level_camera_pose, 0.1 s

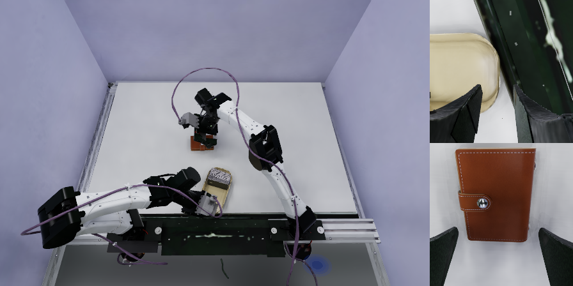R -27 908 557, -39 92 -6, -4 4 100, 86. L -34 884 232, 69 71 -16, -33 11 -94, 32. Camera 953, 1 86 50, 100 -1 0
R493727389461592494496504600086 L492721308569571484467511406032

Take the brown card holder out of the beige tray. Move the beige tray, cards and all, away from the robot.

R493731388459591496495502600086 L496729308568571483467510406025
